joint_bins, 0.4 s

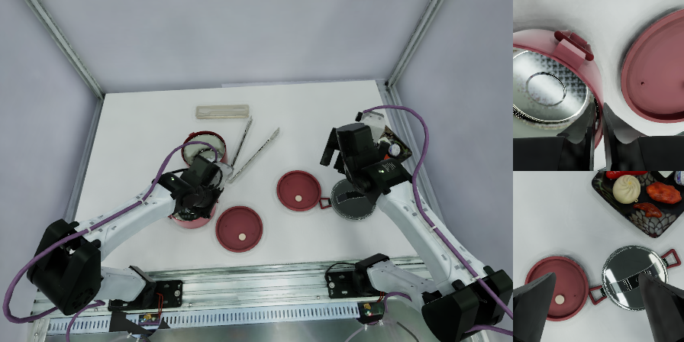R joints 18 65 58 -40 27 30, 299 -268 196, 72 -24 -64, -36 -93 -5, 90. L joints -38 84 52 -38 0 -3, 225 129 59, 28 -22 -93, -58 -81 2, 8. Camera -86 -7 876, 47 -2 -88, -5 -100 -1

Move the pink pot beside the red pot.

128 128 128 128 128 128 253 128 128 128 128 127 127 0
